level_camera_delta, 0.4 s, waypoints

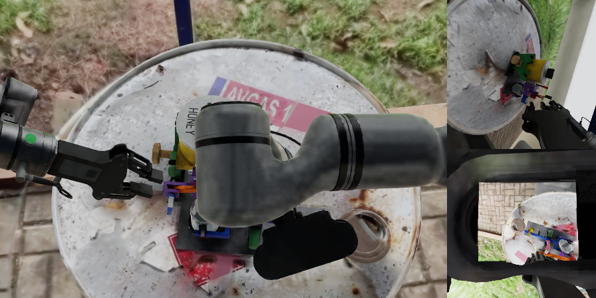R 86 643 332, 24 89 39, -93 33 -17, 18. L -104 673 344, 84 54 0, 52 -80 31, 24. Camera 846, 0 86 51, 100 0 0

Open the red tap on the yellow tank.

R542532499455424484501 L541467527464447537499
